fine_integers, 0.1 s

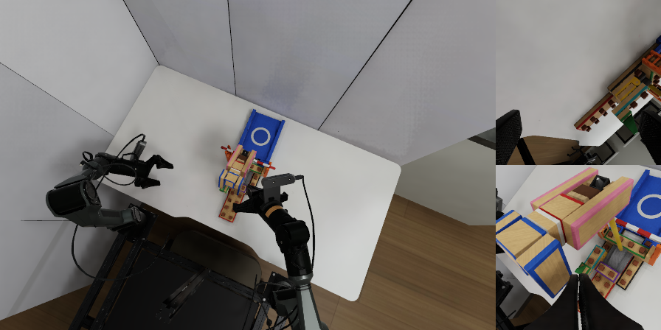R 256 -54 342, 33 64 -70, 58 -72 -38, 0. L 200 292 97, 26 -65 -71, 74 -34 58, 98. Camera 153 -96 1151, 20 10 -97, 42 -91 0
25577,-5434,34161,-23734,-6489,-7077,0,19960,29163,9703,20918,11069,-1081,9837

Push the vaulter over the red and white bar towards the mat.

25323,-4640,35508,-23335,-6477,-7865,0,19963,29175,9701,20925,11068,-1077,9870
